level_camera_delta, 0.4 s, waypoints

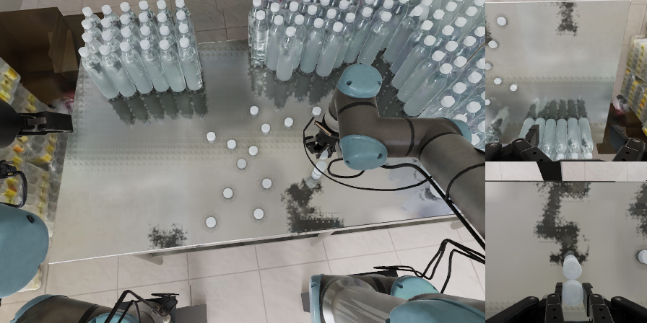R 216 750 372, 0 100 0, -99 0 -11, 28. L -369 453 279, -5 88 46, -99 0 -10, 87. Camera 866, -2 91 42, 100 2 0

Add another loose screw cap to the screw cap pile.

R501494478500500500487
